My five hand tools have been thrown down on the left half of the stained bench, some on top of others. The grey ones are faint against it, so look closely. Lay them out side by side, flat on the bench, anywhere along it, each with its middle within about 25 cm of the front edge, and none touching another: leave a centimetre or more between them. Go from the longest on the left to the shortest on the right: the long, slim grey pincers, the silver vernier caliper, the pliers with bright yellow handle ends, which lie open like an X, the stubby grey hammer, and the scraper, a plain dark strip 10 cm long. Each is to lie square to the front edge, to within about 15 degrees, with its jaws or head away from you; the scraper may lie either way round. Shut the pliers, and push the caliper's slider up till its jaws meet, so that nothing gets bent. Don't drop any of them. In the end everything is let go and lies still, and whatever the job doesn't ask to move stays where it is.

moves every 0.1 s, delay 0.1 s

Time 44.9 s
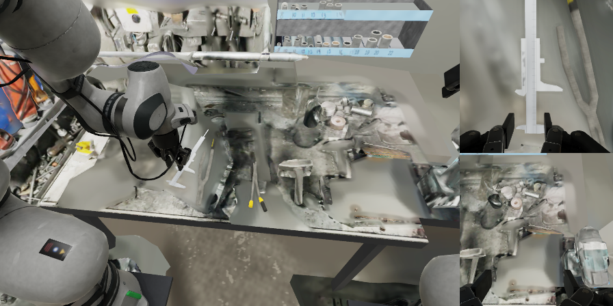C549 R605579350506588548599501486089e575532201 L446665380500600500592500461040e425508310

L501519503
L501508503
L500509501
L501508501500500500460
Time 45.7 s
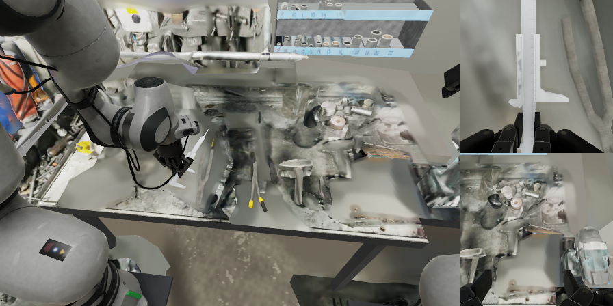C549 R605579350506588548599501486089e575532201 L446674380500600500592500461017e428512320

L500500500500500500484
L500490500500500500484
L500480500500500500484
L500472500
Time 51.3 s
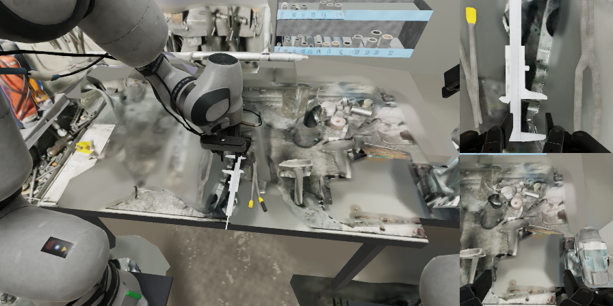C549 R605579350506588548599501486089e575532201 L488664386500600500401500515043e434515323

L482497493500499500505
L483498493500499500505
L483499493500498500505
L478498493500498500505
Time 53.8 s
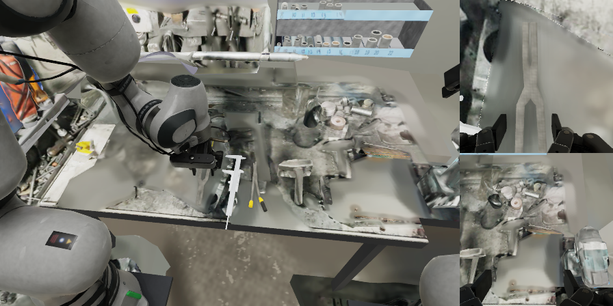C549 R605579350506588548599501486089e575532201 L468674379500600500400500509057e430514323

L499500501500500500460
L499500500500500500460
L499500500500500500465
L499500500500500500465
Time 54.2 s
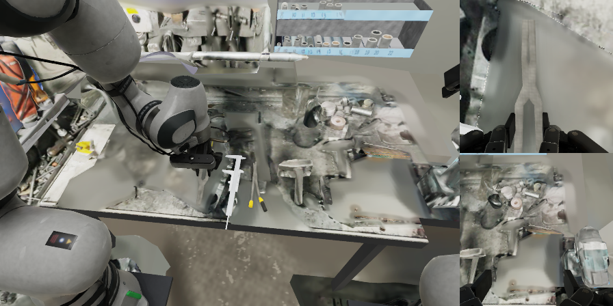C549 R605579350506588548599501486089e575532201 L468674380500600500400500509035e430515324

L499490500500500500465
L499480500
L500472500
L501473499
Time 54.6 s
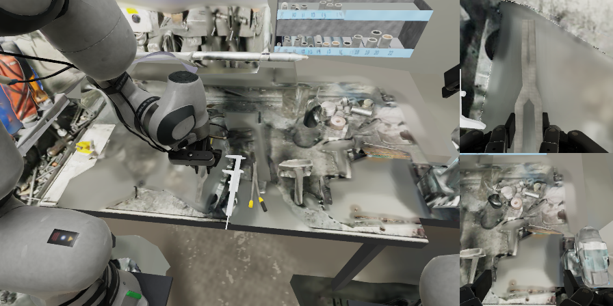C549 R605579350506588548599501486089e575532201 L467669380500600500400500509035e429513320

L501486498
L500496499
L500501500
L501500502
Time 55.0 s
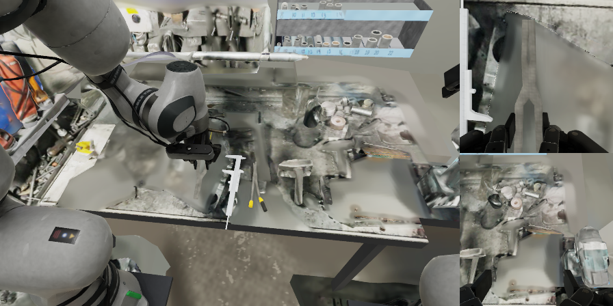C549 R605579350506588548599501486089e575532201 L467664379500600499400500509035e428510314

L501499502
hold
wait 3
L500500500500488500490
L500500500500477500490
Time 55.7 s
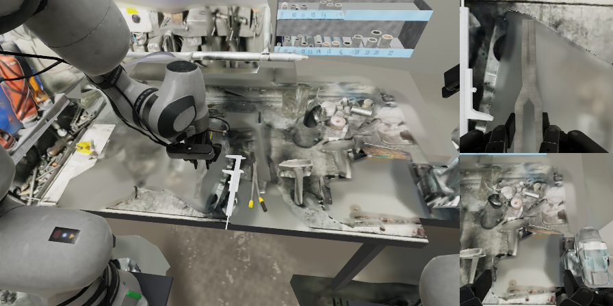C549 R605579350506588548599501486089e575532201 L468664380500600500400500505035e428510314

L500500500500468501490
L501499500500461501490
L501499500500459501490
L500499499500460500490
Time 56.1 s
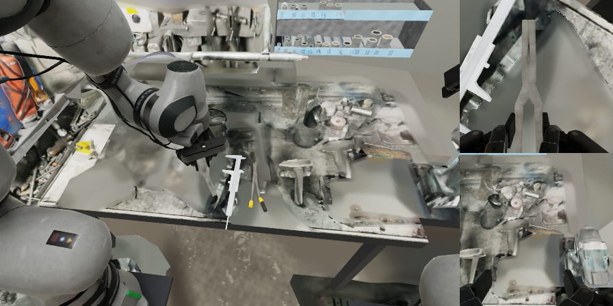C549 R605579350506588548599501486089e575532201 L468664380500600500410500456035e429510314

L500500499500460500490
L500499499500460500490
L500499499500460501490
L500499499500460500490
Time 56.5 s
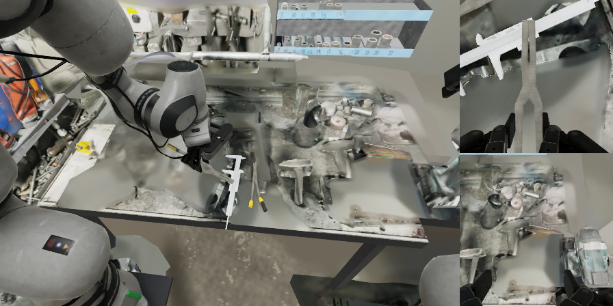C549 R605579350506588548599501486089e575532201 L468664380500600500452500412035e430510314

L500500499500460500490
L500500499500460500490
L500499499500459501490
L501499499500459501490
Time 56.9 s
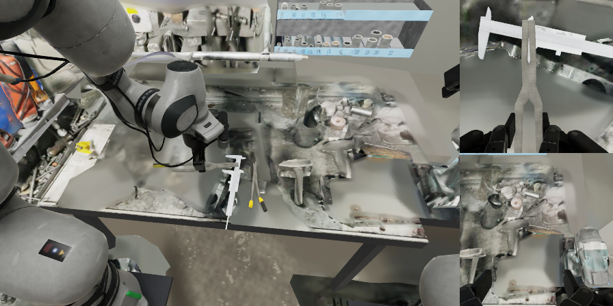C549 R605579350506588548599501486089e575532201 L467664380500600500511499401035e430510314

L501499500500460501490
L500499500500460500490
L500500499500460500490
L500500499500460500490
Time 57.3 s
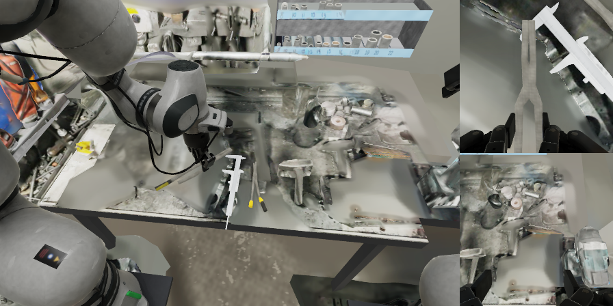C549 R605579350506588548599501486089e575532201 L467664380500600500567500426035e431510313

L501500501500470500490
L500500504500481500490
L500501506500483500490
L500502505500483501490
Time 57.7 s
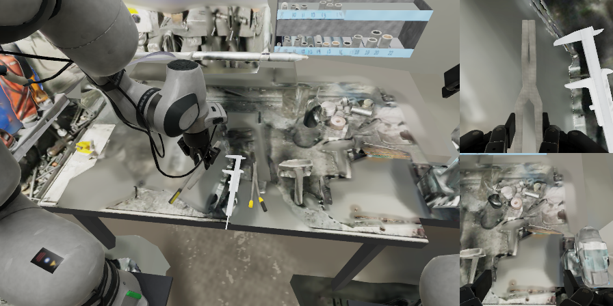C549 R605579350506588548599501486089e575532201 L467664381500600500591500458035e432510313

L501503504500484500490
L501503504500484500490
L500509505500487500490
L501515506500490500490
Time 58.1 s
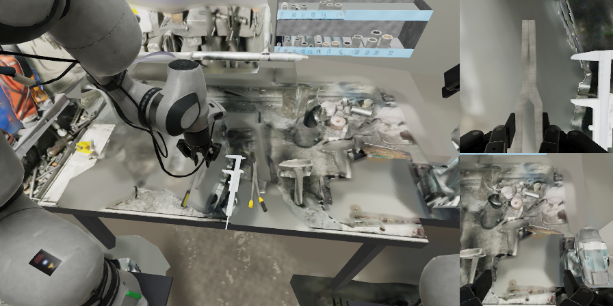C549 R605579350506588548599501486089e575532201 L467665383500600500598500481035e433511316

L501518504500495500490
L500516503
L500511500
L500509501
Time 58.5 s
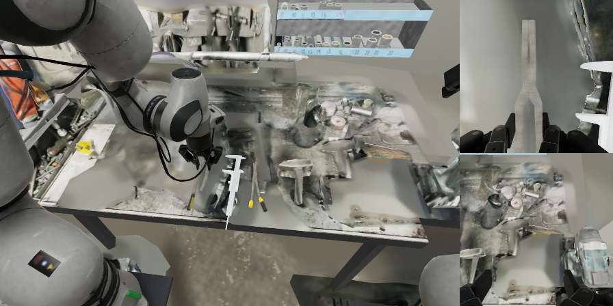C549 R605579350506588548599501486089e575532201 L468672384500600500599500487035e436515321

L500506501500500500519
L500503501500500500519
L500500500500500500519
L499500499500500500512
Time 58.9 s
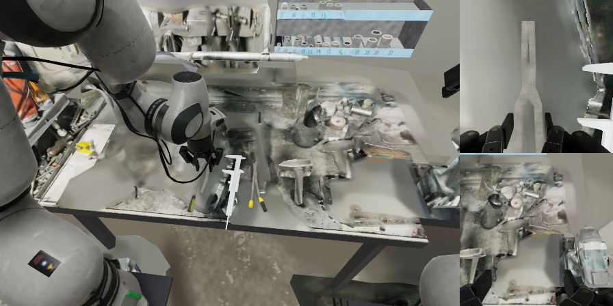C549 R605579350506588548599501486089e575532201 L468674385500600500599500487046e437516322

L499492499
L499483499
L499478498
L499479498
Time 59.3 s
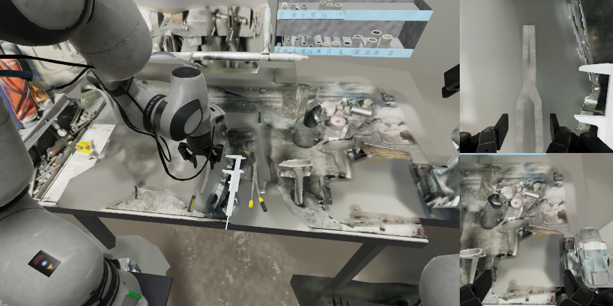C549 R605579350506588548599501486089e575532201 L468669385501600501599500487054e435514320

L499490498
L499497498
L499502498
hold
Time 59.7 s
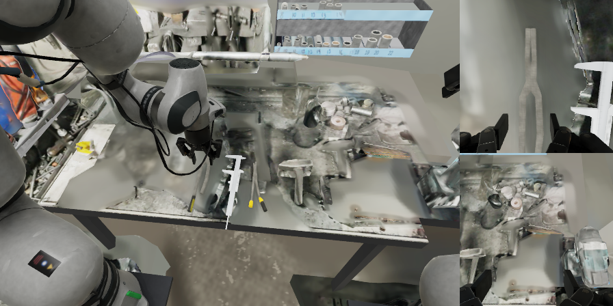C549 R605579350506588548599501486089e575532201 L468665384500600500599500487054e433512316

hold
hold
L500501500500487500535
L500501500500473500535
L501500500500462501533
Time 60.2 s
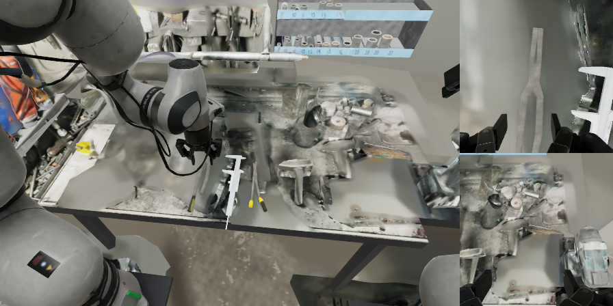C549 R605579350506588548599501486089e575532201 L468665384501600500600499501061e434512316

L501500500500456501523
L501500500500454500514
L500500499499454500505
L509503502500467500500
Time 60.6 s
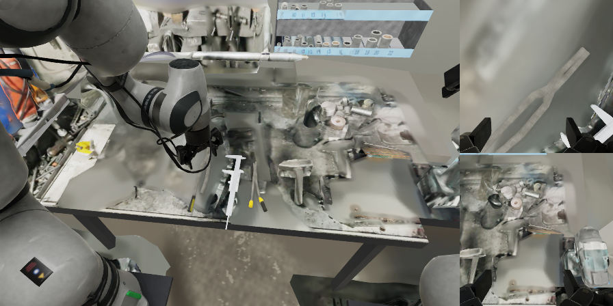C549 R605579350506588548599501486089e575532201 L468665385500600500578500562089e435512315

L518505505500479501500
L523507508500483500500
L521507508499483500500
L519505507499482500500
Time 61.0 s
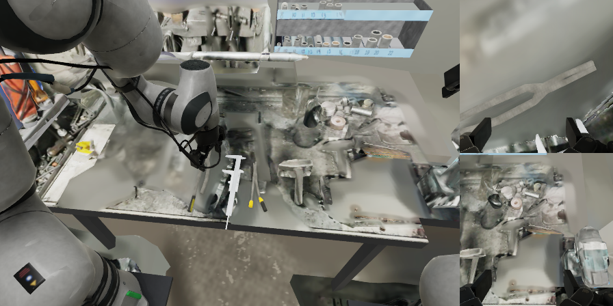C549 R605579350506588548599501486089e575532201 L475667386500600500552499585089e440514318

L521505506500482501500
L522506506500482501500
L521507506500483500500
L515510506499487500500
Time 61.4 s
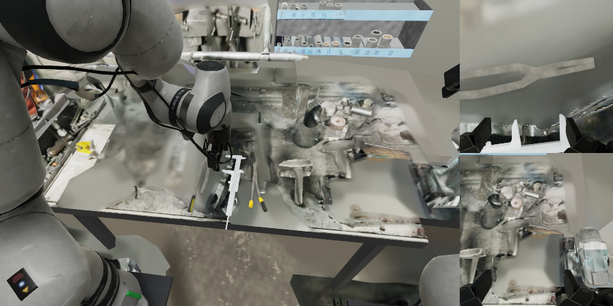C549 R605579350506588548599501486089e575532201 L484670389500600501528499596089e446517320

L510514504499491500500
L504514502500495501500
L502512501
L500508499
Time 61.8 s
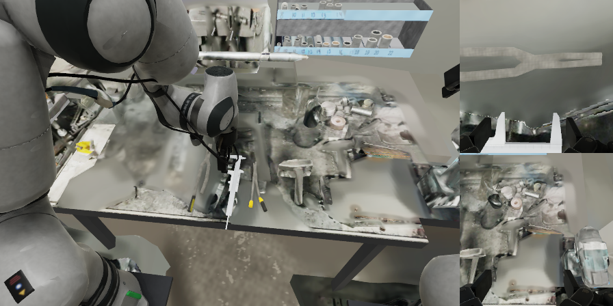C549 R605579350506588548599501486089e575532201 L487675390500600500517500599089e450521323

L499507500
L500502500500500499490
L501498500499500499490
L501495503499500500478
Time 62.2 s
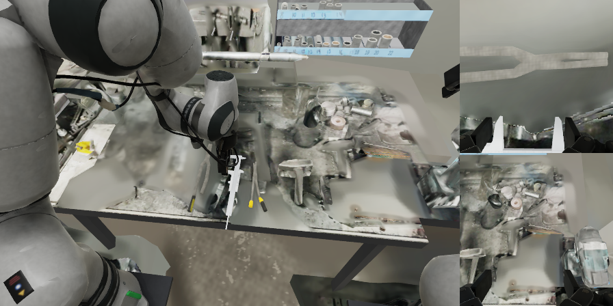C549 R605579350506588548599501486089e575532201 L487677390500600500517500599083e451522324

L501495506499500500486
L502495509500500500472
L501497509500500500482
L501498510500500501467
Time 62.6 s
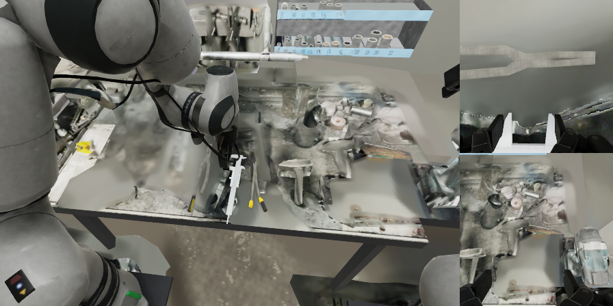C549 R605579350506588548599501486089e575532201 L488675393501600500517500599061e451522324

L501498510499500501476
L500499508499500501466
L500500506499500500475
L499500503500500500480
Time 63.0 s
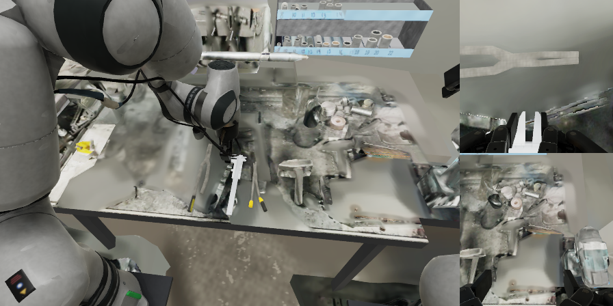C549 R605579350506588548599501486089e575532201 L489674397500600500517500599029e451523325

L500501501500500500486
L500500499500500500516
L500500499500500500517
L500500499500500500516
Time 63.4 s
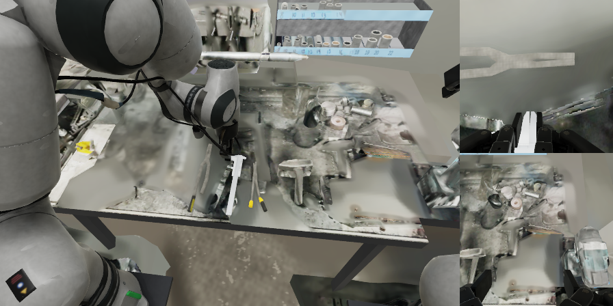C549 R605579350506588548599501486089e575532201 L488674397500600500517500599026e451523326

L500500499499500500507
L500485499
L500470500
L499459500
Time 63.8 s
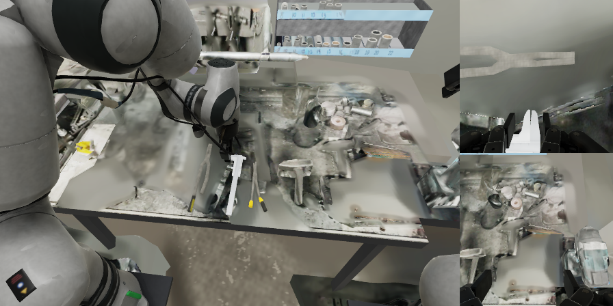C549 R605579350506588548599501486089e575532201 L489671397500600500517500599038e450522324

L498461498
L499466498
L499465498
L498479499
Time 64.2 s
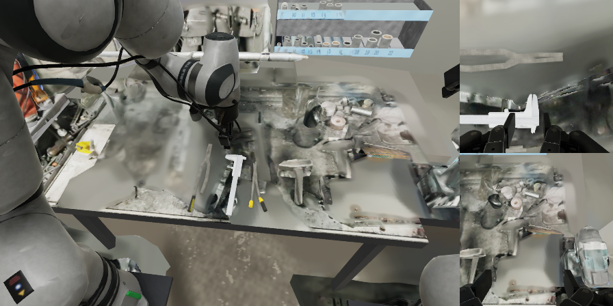C549 R605579350506588548599501486089e575532201 L489655397501600500517500599038e444515317

L498494499
L499505500
hold
L500498500
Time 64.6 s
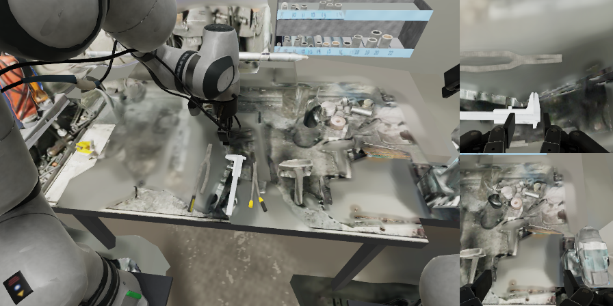C549 R605579350506588548599501486089e575532201 L489652397500600500517500599038e442514315

hold
hold
hold
hold
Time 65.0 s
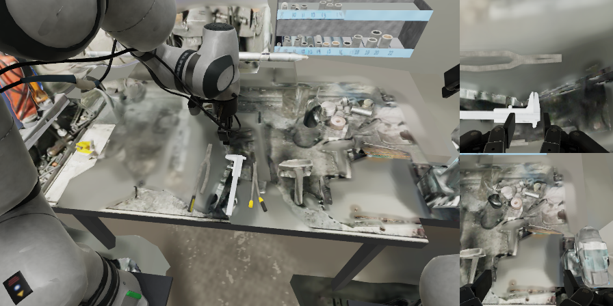C549 R605579350506588548599501486089e575532201 L488651397500600499517500599038e442513315

hold
hold
hold
hold
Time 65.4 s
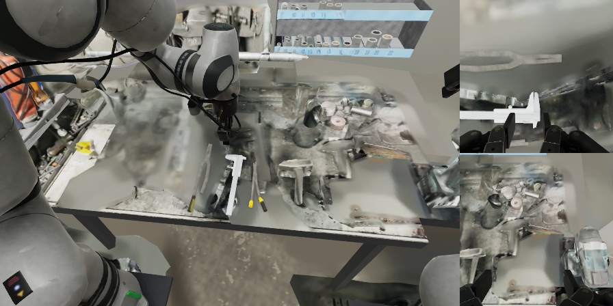C549 R605579350506588548599501486089e575532201 L488651397500600499517501599038e442513315

hold
hold
hold
hold
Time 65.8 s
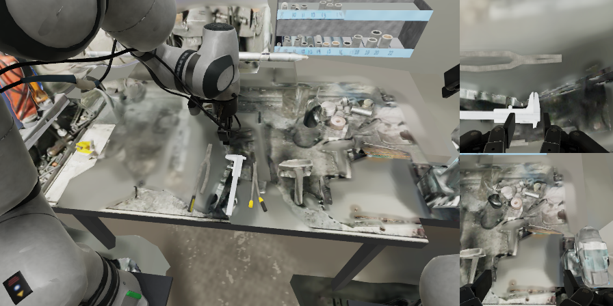C549 R605579350506588548599501486089e575532201 L488651397500600499517501599038e442513315

hold
hold
hold
hold
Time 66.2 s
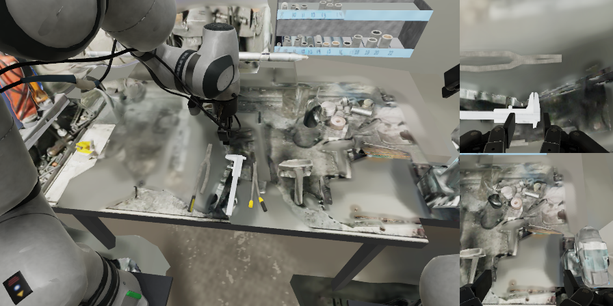C549 R605579350506588548599501486089e575532201 L488651397500600499517501599038e442513315

done
